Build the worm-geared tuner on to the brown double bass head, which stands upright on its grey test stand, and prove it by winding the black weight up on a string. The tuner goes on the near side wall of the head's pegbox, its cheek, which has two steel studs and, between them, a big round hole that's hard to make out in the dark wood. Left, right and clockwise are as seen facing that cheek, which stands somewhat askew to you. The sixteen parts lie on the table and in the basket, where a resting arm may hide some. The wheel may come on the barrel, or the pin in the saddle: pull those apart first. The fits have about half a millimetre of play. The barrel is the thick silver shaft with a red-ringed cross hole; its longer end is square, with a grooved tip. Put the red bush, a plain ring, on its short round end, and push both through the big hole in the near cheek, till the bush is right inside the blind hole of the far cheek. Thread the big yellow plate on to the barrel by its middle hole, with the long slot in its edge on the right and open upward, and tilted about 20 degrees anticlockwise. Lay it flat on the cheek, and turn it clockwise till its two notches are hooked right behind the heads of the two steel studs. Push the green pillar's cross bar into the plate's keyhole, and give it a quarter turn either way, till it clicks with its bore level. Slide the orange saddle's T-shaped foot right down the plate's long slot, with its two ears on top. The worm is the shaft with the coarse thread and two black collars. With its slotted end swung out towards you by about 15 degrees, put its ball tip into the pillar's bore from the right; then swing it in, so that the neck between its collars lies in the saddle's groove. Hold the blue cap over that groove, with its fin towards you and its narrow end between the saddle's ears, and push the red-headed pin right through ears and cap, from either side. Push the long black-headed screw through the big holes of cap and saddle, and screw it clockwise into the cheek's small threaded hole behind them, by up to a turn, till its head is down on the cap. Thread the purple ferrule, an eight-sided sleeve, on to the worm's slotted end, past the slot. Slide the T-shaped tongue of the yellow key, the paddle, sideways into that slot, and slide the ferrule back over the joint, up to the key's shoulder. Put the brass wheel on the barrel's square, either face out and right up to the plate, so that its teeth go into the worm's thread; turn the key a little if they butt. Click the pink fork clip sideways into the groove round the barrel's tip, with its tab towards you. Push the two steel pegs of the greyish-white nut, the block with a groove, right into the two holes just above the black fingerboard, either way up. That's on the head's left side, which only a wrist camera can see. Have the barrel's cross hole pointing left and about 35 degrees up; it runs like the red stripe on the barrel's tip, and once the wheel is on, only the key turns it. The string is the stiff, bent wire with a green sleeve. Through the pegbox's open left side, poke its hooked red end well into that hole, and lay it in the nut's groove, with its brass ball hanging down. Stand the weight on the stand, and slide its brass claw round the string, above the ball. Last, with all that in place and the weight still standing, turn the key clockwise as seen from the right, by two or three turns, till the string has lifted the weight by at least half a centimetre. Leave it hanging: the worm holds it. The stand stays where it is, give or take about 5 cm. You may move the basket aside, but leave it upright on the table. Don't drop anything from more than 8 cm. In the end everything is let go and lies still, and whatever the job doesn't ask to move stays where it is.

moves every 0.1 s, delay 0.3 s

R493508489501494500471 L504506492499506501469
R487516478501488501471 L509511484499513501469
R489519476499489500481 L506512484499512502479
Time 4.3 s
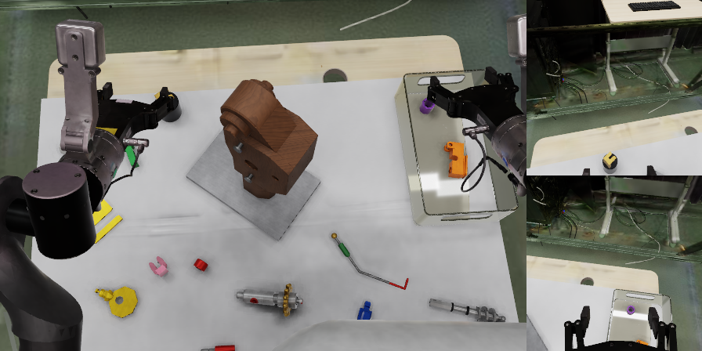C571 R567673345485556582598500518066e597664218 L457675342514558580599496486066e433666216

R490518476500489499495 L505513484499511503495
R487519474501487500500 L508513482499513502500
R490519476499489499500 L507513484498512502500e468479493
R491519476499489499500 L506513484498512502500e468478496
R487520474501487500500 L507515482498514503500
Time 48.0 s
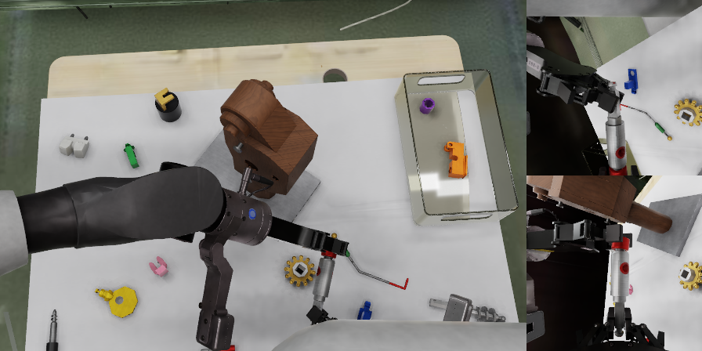C571 R517702271433525570540591507011e620641196 L523698290572569493436570532034e407618271

L498502492
L498502491
L498502491499499500500
L499502493
L499501496500499500466
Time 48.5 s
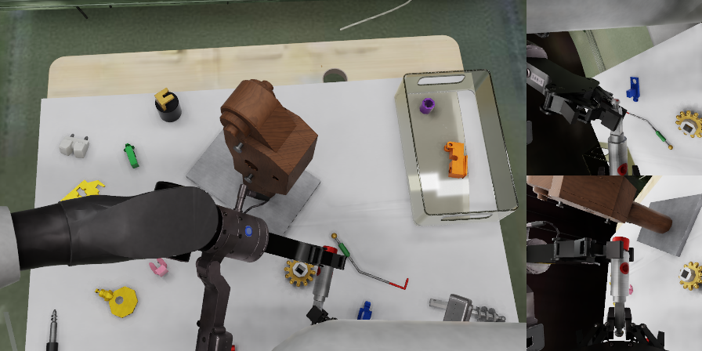C571 R517702271433525570541591507011e620641196 L522699286573569494436570531034e406618269

L499500498500500500466
L500501498499500500478
L500501498499500500479
L500500498500500500479
hold
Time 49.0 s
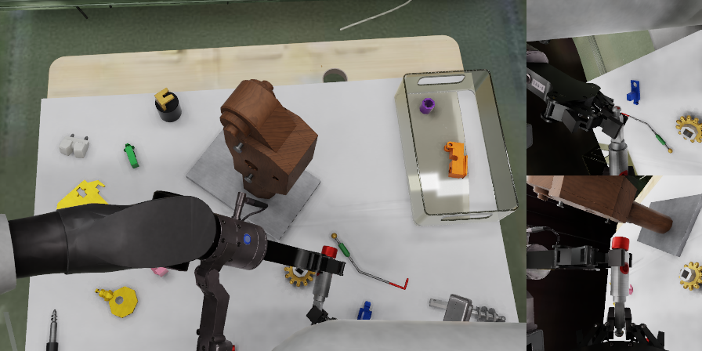C571 R516702271432525570540591507011e620641196 L521699285573569495436570530022e405619268

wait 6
R500500500500500500514
R500500500500500500510
R500500500500500500507
L500500502
L500500502
L500500502
R499500500497494500500 L500500502
R499501499495488499500
R500499502495486499500
R500499502495486499500
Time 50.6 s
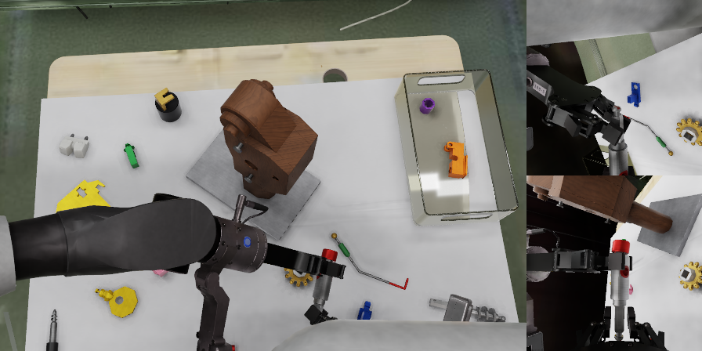C571 R516702271430526567540592506019e622640198 L521700284573569494436571530022e405619268

R500498502495485499500
R500499502495485499500
R500499503496486499500
R500499502496486499500
R501499503498492499500
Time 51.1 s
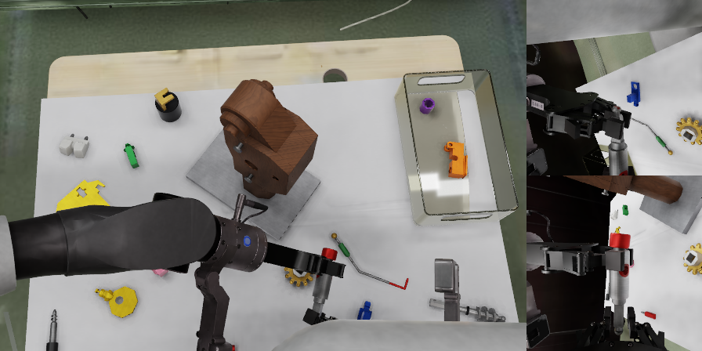C571 R515703270415534540540592506019e629637208 L522700284573569494436571530022e405619268

R501499504
R500500500500499500480
R500500499500499500480
R500500499500500500490
R500500499500500500490
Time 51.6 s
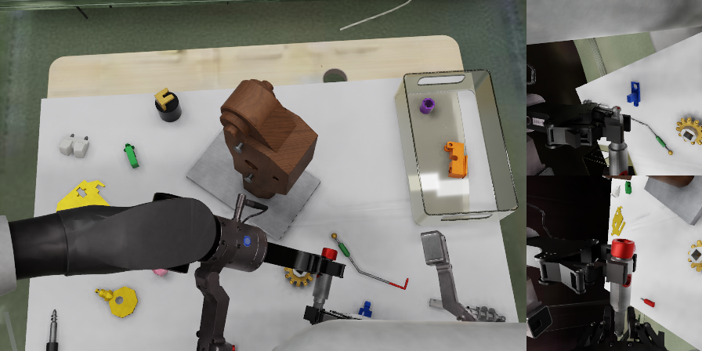C571 R515702271412536531540591507010e630636213 L522699284573568494436571530022e405619268

R500500499500500500490
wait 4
L499500500500500500515
L499500500500500500515
L499500500500500500512
hold
hold
hold
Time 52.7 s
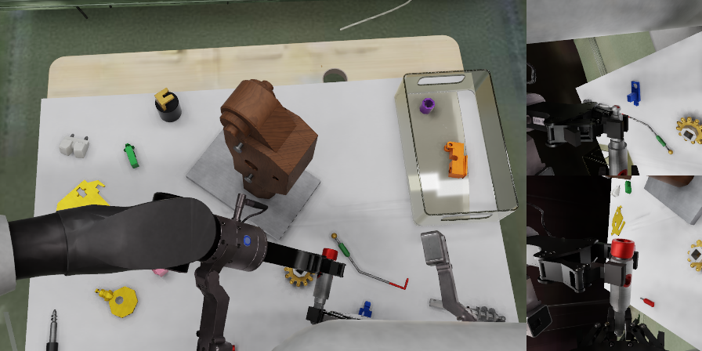C571 R516702271412536531540591507011e630636213 L522699285573568494436571530035e404618268

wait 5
L493493501
L485486502
L476485509500498501500
L470488515500497502500
L473491516500497502500
L474495517501496501500
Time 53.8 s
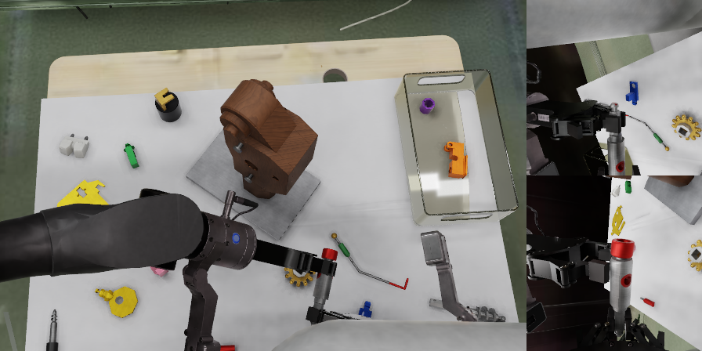C571 R516702271412536531540591507011e630636213 L514695286572569494435570529035e401615264

L471498520501495502500
L469500521500495503500
R488497509500503504490 L471498521500496502500
R477494519500505507490 L470499522501495502500
R474492523500506508490 L470500522501495502500
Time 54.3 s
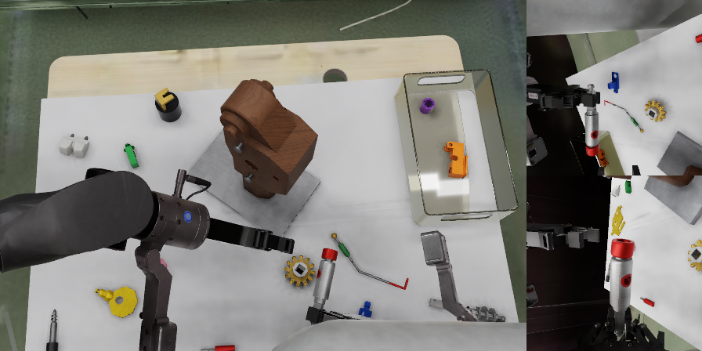C571 R516702271412536531540591507011e629638213 L501693293570572498431568526035e395610257

R474492523500506507490 L470499521500496502500
R473493523500507507490 L469499522501495503500
R474493523500507508490 L470499522501495503500
R474493523500506508490 L471499521501496502500
R473492524500507508490 L469499523501495502500e497501492
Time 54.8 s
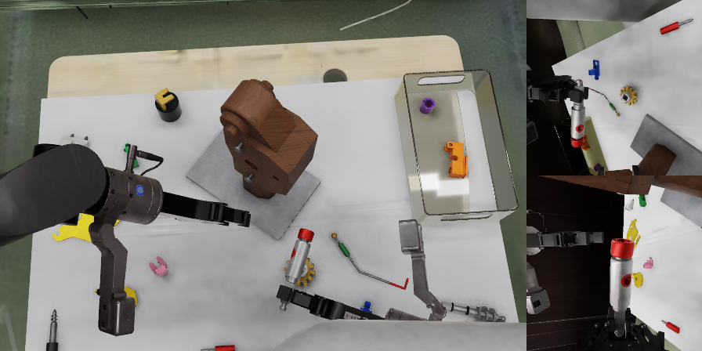C571 R501698281412523540527596503011e619649212 L484693304567574504427565520035e392607251

R474492523500507507490 L470499521500495503500e497502492
R474493522500506507490 L470500520500495502500
R476494522500506507490 L472500519501496502500
R479494519500505507490e470515500 L474501517500496502500
R484495514500504505490e477510499 L482499513500497501500
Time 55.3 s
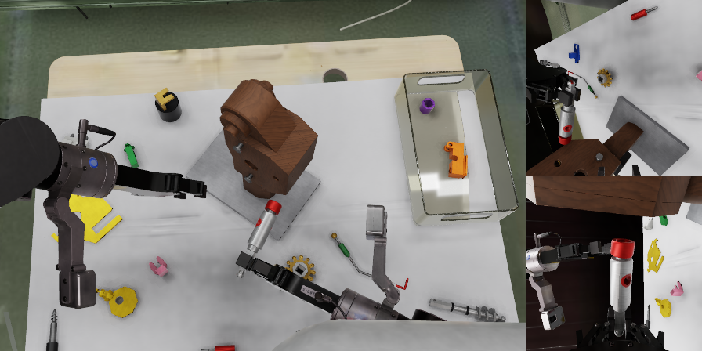C571 R488695292414512550514599500011e605659213 L469692314563577509423562515035e390606248

R491496515500504504490 L491500508
R494497514500503503490 L497500503
R496497513500503503490
R498497512501503503490
R498498511500503502490
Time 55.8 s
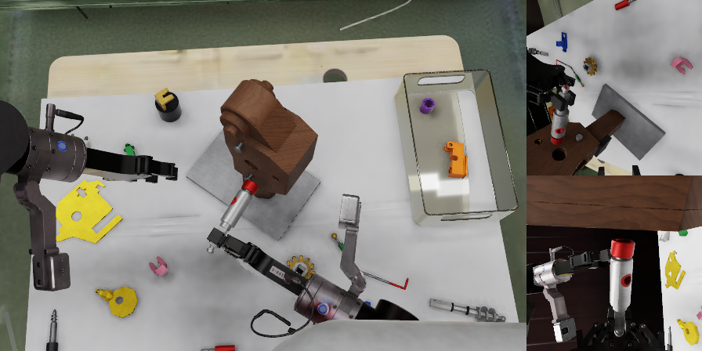C571 R481692298417505555505600499011e595664214 L463692317562578511422561513035e390605247

R498499510
R499499509500502502490
R499499509501502502490
R499499508
R500499506
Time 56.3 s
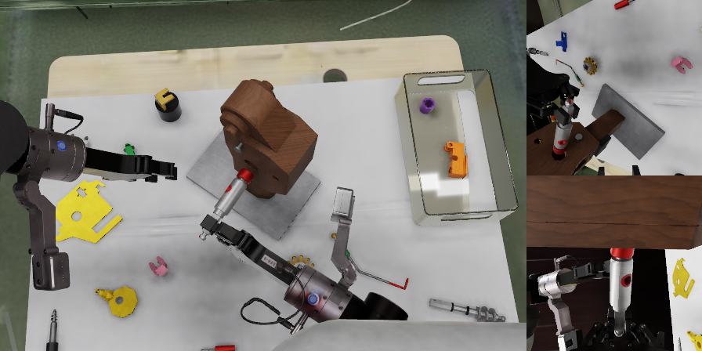C571 R479691302418501558501600499011e592666215 L463692318562578511422561513035e390605247

R501500504
R501501502
R501500502
R501500502
R501500502
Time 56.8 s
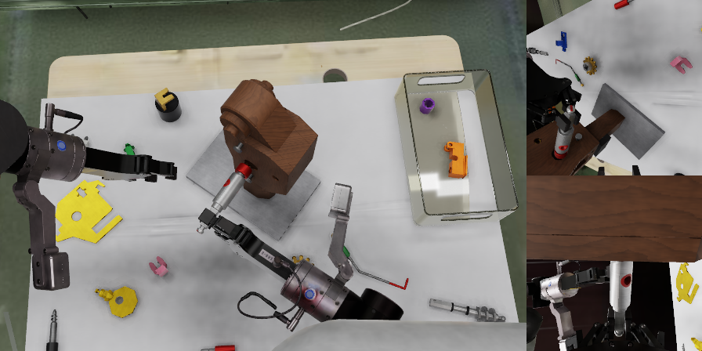C571 R479691303419501558501600500011e591666215 L463692318562578511422561513035e390605247

R501500502
R501500502
R503500503499502501490
R505500504499504501490
R504500502
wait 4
R500501500500499500490
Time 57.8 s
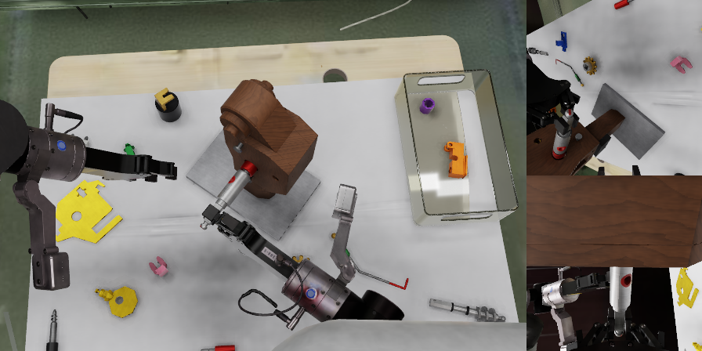C571 R480691305421501561500600499011e590666215 L463692318562578511422561513035e390605247

hold
R501501501
R502501502
R502500502
R502500502
R501500502
R501500502
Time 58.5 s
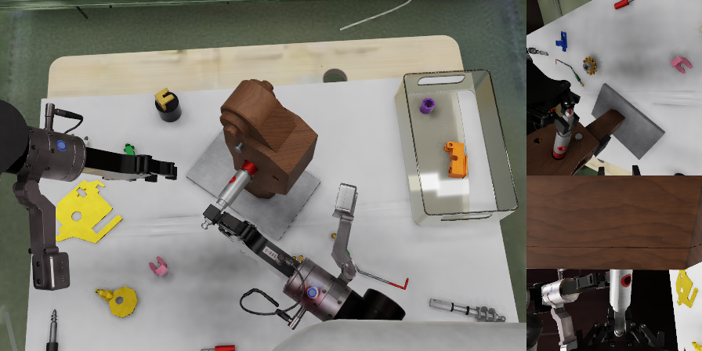C571 R481691305420501561500600499011e591666215 L463692318562578511422561513035e390605247

R503500504
R504501506
R505501506
R505501506
R505501506
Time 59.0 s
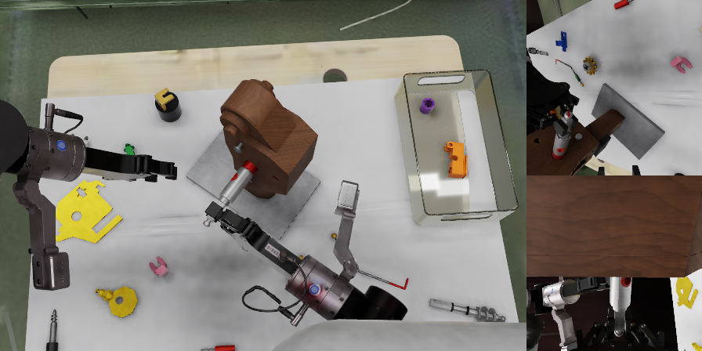C571 R482691306420501560500600499011e591666216 L463692318562578511422561513035e390605247

R504501506
R504501506
R505500506
R505500506
R505501506
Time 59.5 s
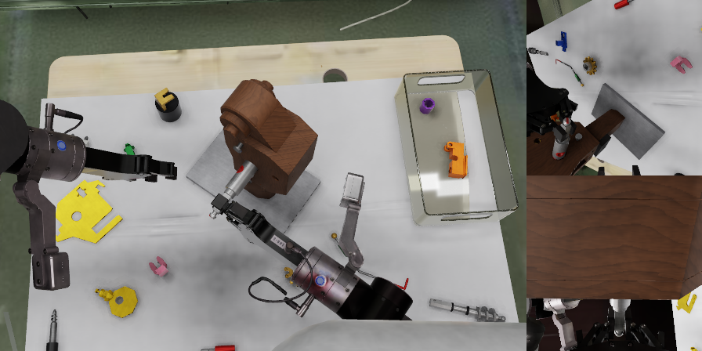C571 R484691309420500560500600499011e592666217 L463692318562578511422561513035e390605247

R506501507
R505501506
R505501506
R505501507
R505501507
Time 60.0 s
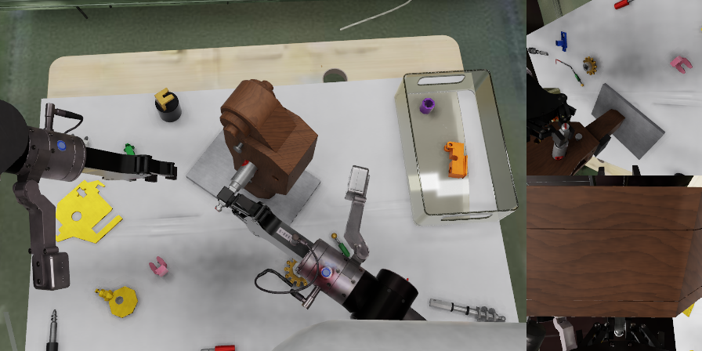C571 R486691311420500560500600499011e593666218 L463692318562578511422561513035e390605247

R504500505
R503500504
R503501504
R503501504
R502500502
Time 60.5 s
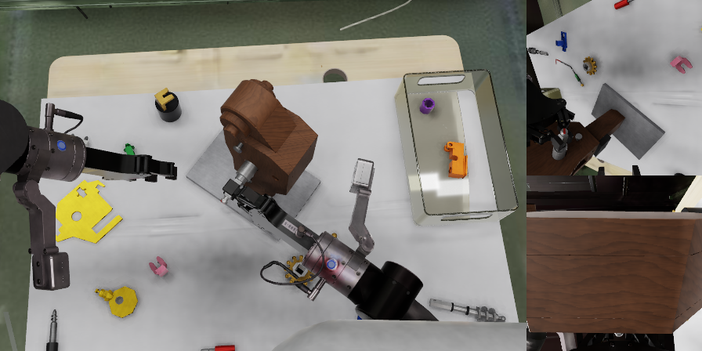C571 R487691314420500560500600499011e593666220 L463692318562578511422561513035e390605247

R502500502
R502500502
R503501503
R503501504
R503500504
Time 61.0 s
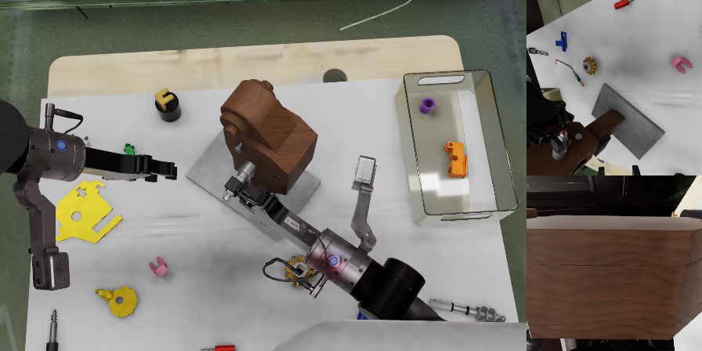C571 R488691315420500560500600499011e594666220 L463692318562578511422561513035e390605247

R503500504
R504501505
R505501506
R504500504
R503500503
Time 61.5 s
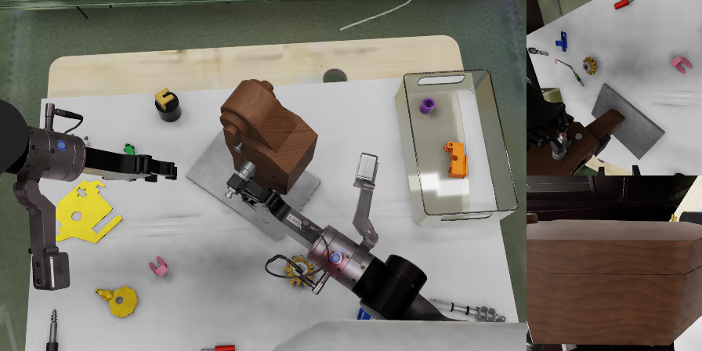C571 R489691316420500560500600499011e594666221 L463692318562578511422561513035e390605247

R500500500
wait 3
R500500501500502500490
R501499503500503501490
R501499502
R502500502
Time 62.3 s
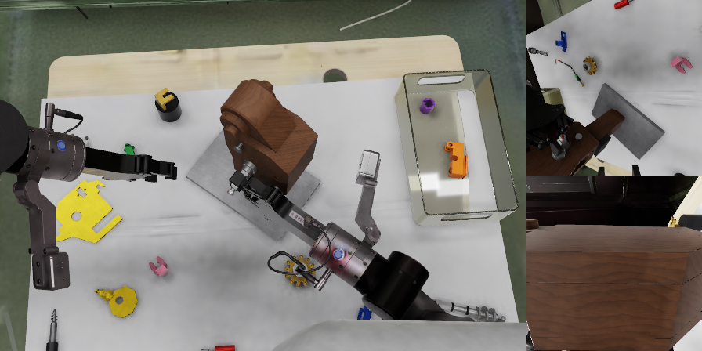C571 R490691317421501561500600499011e594666221 L463692318562578511422561513035e390605247

R502500503
R503500504
R503500504
R503500505
R503500504
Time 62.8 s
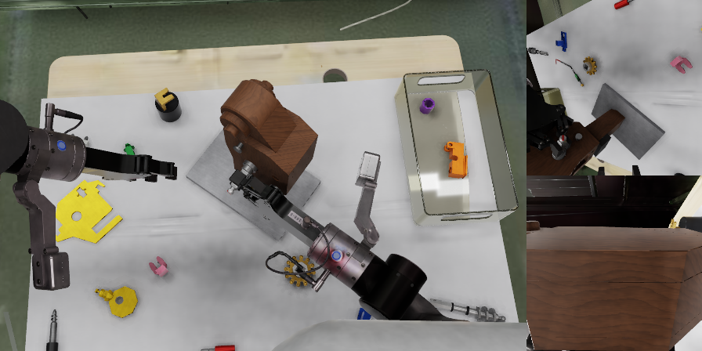C571 R490691317421500562499600499011e593666221 L463692318562578511422561513035e390605247

R500500500
hold
hold
hold
hold
R501500501499501500490
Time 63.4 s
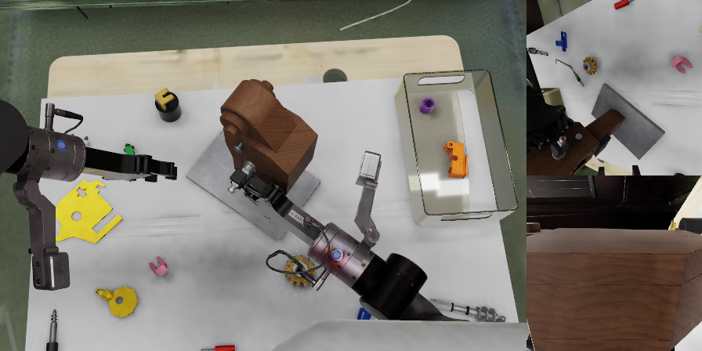C571 R490691318422500562499600499011e593666220 L463692318562578511422561513035e390605247

R501500502498502501490
R502500502
R502500503
R502500503
R502500503
R502500503
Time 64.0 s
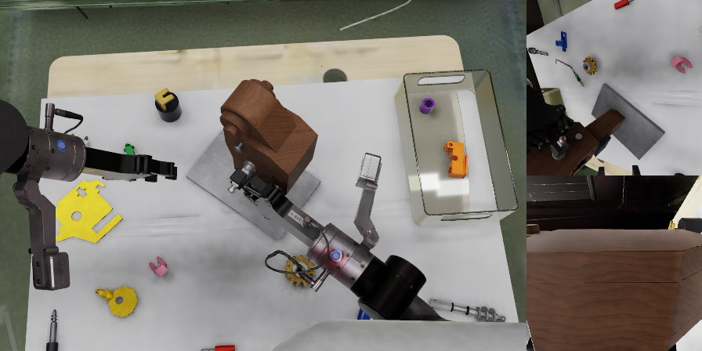C571 R490691318423500563498600498011e593666220 L463692318562578511422561513035e390605247

R502500503
R502500503
R502500503
R502500503
R502500503
R502500503
R502500503
R503500503
R503500504
R503500504
R503500504
R503500503
R503500503
R503500503
R502500503
R502500503
R503500503
R503500503500502499490
R503500502
R503500502
R503500501500502500490
R503500501
R503500501
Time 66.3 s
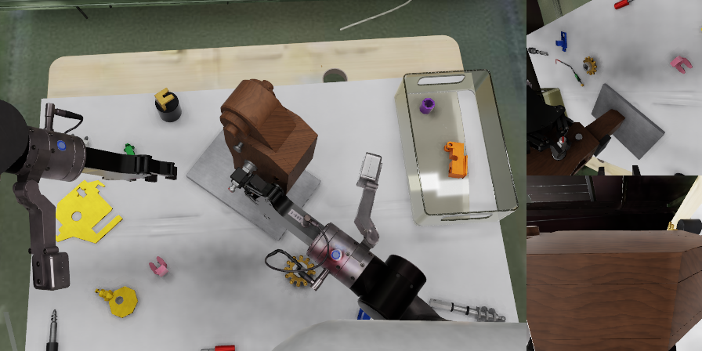C571 R490691318423501564499600497011e593666220 L463692318562578511422561513035e390605247

R500500500
hold
hold
hold
hold
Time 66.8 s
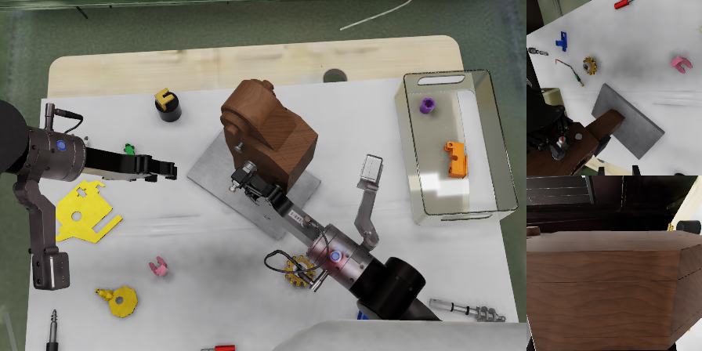C571 R490691318424501565499600497011e592666219 L463692318562578511422561513035e390605247

R501500500
R501500501
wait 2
R501500501500499500514
R501500501500499500511
R501500500500500500508
R498501498
R498501498
R498501498
R498501498
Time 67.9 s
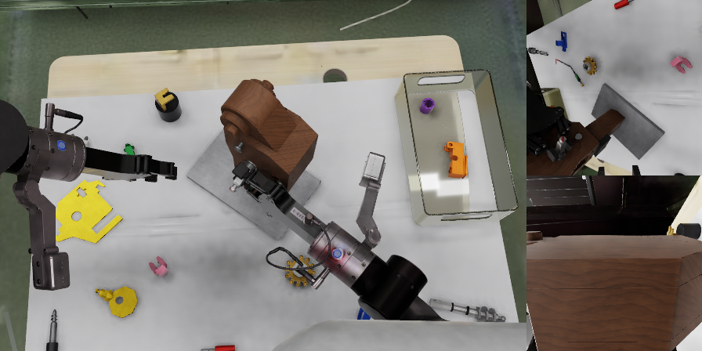C571 R491691319424501565498600497020e593666219 L463692318562578511422561513035e390605247

R498501498
R498501498
R499501498
R499501498
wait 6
R508500492 L497503499498493501482
R517500485 L493506499495485502482
R524499480 L492507496494485501488
R527497478500502499500 L493507496495487501500
R526497479 L494506497495489501500
R525497478500502499500 L495505496495489500500
